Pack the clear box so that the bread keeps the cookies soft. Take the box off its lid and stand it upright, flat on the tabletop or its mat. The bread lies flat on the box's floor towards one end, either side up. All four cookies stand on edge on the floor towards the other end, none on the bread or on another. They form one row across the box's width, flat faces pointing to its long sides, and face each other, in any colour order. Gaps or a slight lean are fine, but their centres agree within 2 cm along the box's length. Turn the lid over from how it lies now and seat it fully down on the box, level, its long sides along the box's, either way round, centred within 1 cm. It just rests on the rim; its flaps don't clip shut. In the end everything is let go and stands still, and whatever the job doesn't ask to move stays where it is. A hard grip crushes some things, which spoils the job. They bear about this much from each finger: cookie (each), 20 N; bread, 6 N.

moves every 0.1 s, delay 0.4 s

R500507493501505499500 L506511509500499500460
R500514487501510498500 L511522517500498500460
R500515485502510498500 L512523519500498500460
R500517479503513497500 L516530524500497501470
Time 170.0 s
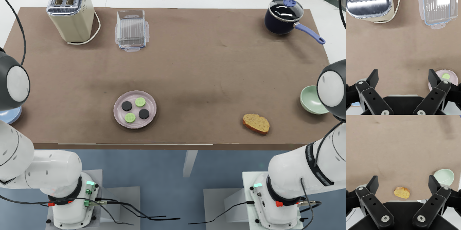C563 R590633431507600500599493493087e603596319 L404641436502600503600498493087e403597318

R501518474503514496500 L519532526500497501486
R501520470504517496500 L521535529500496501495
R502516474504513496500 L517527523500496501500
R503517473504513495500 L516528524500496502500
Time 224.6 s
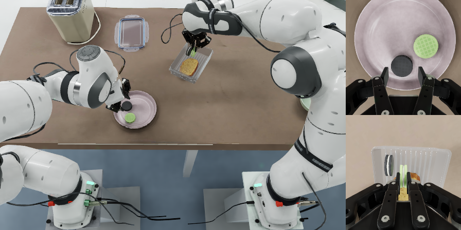C563 R528713444497600499590502456013e588612345 L453720375513599508460512409055e405596277

R504511511501503497500
R504508512502503497500
R504506512502503497500
R504504512502503498500 L499500498
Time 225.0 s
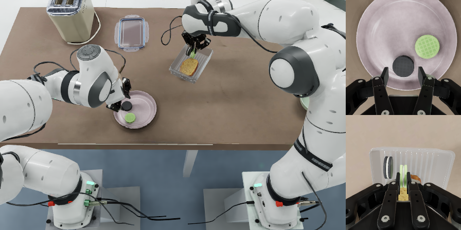C563 R528716444497600499589502455013e587613346 L453720376513599508460513409055e405595277

R504503512502503498500 L499500498
R504502512502503498500 L499500498
R504502511502503497500
R503502510501503498500
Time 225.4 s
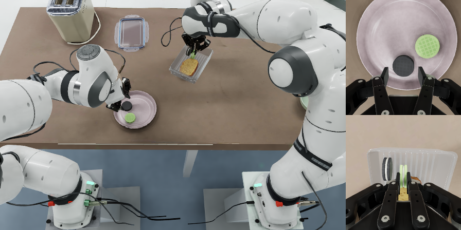C563 R528718444497600498589502455013e587614347 L453720376513599508460513409055e405595277

R501502508
R500501505
hold
hold
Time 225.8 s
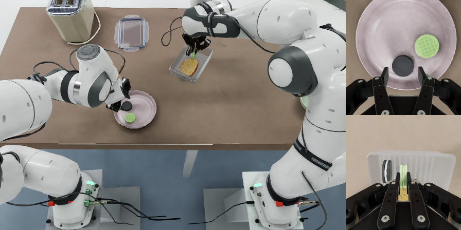C563 R529718446499600500589501454013e587614347 L453720376513599508460512409055e405595277

R501499497
R501499496
R501499497
R501499497
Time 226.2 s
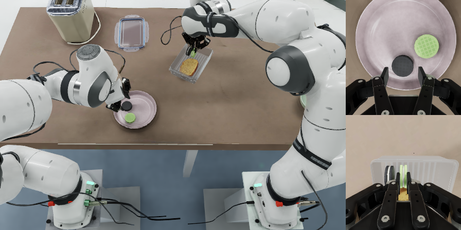C563 R528718448499600500588501453013e587616349 L453720376513599508460512409055e405595277

R500499498
R500499498
R500499498
hold
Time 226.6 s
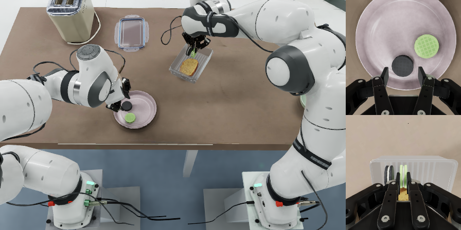C563 R529718448500600500588500453013e587616349 L453720376513599508460512409055e405595277

hold
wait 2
R501500499501500500507 L501500500498500504500
R501500499501500500507 L502500500495500508500
R501499499501500500507 L503500501494499510500
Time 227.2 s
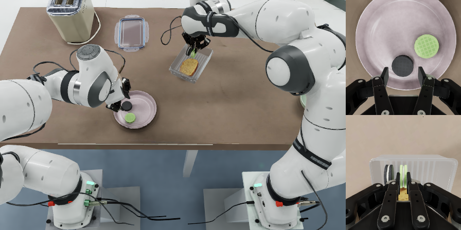C563 R529718448499600499588500453013e587616349 L453720376513599508460512409055e405595277

R500498499 L506500505494498510500
R500495499 L507503507495498507500
R500493499 L508506507496498504500
R501488499 L507514507497498502500
R501484498 L507520506497499501500
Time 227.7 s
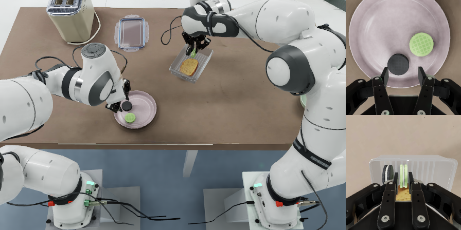C563 R529718448499600500588500453020e587616349 L451719374506600505458507410055e405595277

R501477498502500500500 L507524506
R501471498 L507525507
R501465493502499502500 L507521508
R501460488501497504500 L506516507
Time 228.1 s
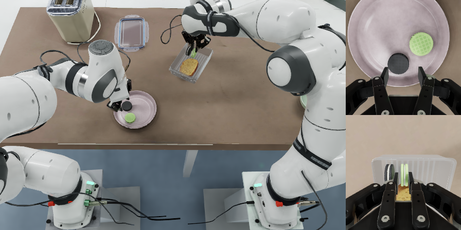C563 R528716448499600501588501453020e587615348 L451720374501600502458503409055e407595279

R500464475501493510507 L506512507
R500469462501489516507 L506509506
R502481465501490514507 L506507507
R504486460503489515500 L506507507
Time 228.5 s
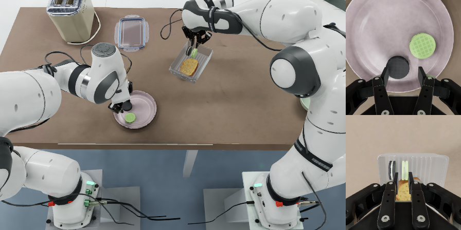C563 R528708448499600503588503453020e588612345 L452724374501600501458501409055e408594283

R502488456504487517500 L505507506
R499487451504485520500 L504506504
R502485449505484521500 L503505502
R504483449506485521500 L503502502499499500488
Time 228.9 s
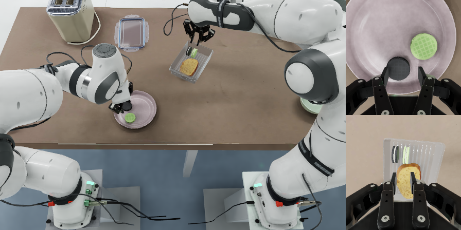C563 R527699441487599504591513460027e592605336 L452725375501600501458501409055e409594284

R505482450507485522500 L502498502500499500488
R504481450508486522500 L501496501501500500488
R503481451508486522500 L499495499
R503481451508486521500 L498495498
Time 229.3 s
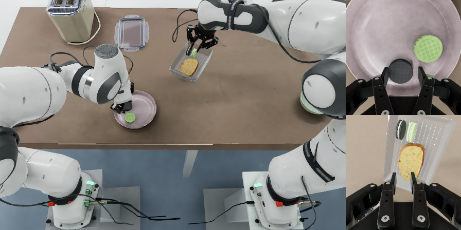C563 R526695428467594502591532473028e596598324 L453727375501600500459501409055e410594287

R503479451507486522500 L498494498
R503479457506487520500 L498480498500499498500
R502479463506489519500 L498467498500497495500
R500483476505493514500 L506456499499495491500
